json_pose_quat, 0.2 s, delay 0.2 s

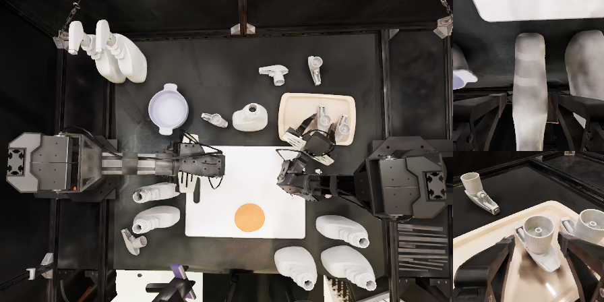R 143 -238 42, 82 -51 -26, -53 -85 0, 50. L 21 208 88, 4 71 -70, -100 5 -1, 53. Camera 2 -16 856, 7 7 -100, 1 -100 -7
{"right": {"position": [0.143, -0.238, 0.042], "rotation": [0.166, 0.763, -0.217, 0.586], "gripper": 0.050}, "left": {"position": [0.021, 0.208, 0.088], "rotation": [0.281, -0.638, 0.666, 0.264], "gripper": 0.053}}

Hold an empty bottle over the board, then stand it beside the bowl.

{"right": {"position": [0.144, -0.240, 0.043], "rotation": [0.163, 0.763, -0.216, 0.587], "gripper": 0.042}, "left": {"position": [0.021, 0.208, 0.089], "rotation": [0.280, -0.639, 0.667, 0.263], "gripper": 0.014}}
